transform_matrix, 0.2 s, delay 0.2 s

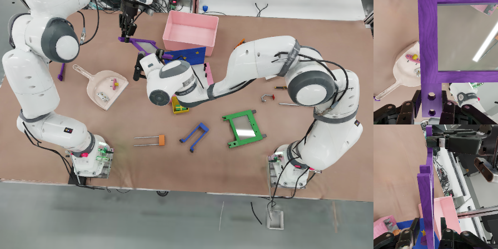R 386 173 311, 85 17 -50, 53 -29 80, 32. L 479 339 314, -54 29 -79, -73 -63 26, 30. Camera -207 10 1090, 32 1 -95, 5 -100 1
right matrix: 0.010 0.526 0.851 0.386 0.942 -0.291 0.168 0.173 0.336 0.800 -0.498 0.311; gripper: 0.032
left matrix: 0.422 -0.729 -0.539 0.479 -0.718 -0.632 0.293 0.339 -0.554 0.263 -0.790 0.314; gripper: 0.030

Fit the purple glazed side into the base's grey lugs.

right matrix: 0.003 0.536 0.844 0.396 0.939 -0.291 0.182 0.179 0.343 0.793 -0.504 0.304
left matrix: 0.423 -0.729 -0.539 0.479 -0.718 -0.632 0.291 0.339 -0.553 0.264 -0.790 0.315; gripper: 0.000
